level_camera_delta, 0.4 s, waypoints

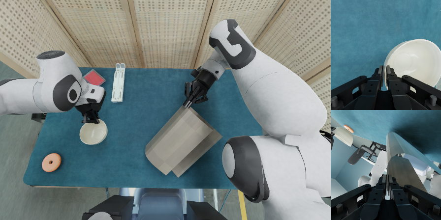R 100 544 243, -58 34 -74, 78 49 -39, 3. L -314 618 196, 0 96 -28, -1 -28 -96, 6. Camera 759, 1 93 37, 100 -1 0

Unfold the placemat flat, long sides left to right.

R522472485473508466497 L500500500500500500494
